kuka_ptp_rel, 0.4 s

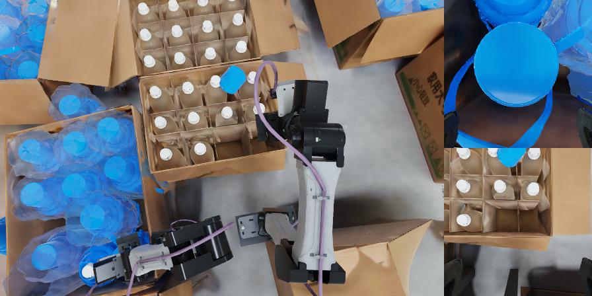R joints -12 74 90 -78 -7 -11, 275 -190 763, 47 2 -88, 1 -100 -1, 90. L joints 98 57 13 -24 0 0, -25 331 467, -4 37 -93, 99 14 1, 90. Camera 83 -5 1397, 22 -4 -97, -18 -98 0

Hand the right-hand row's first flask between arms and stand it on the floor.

L: PTP_REL {A1 -0.37, A2 15.82, A3 -2.75, A4 18.45, A5 -0.55, A6 -0.53}
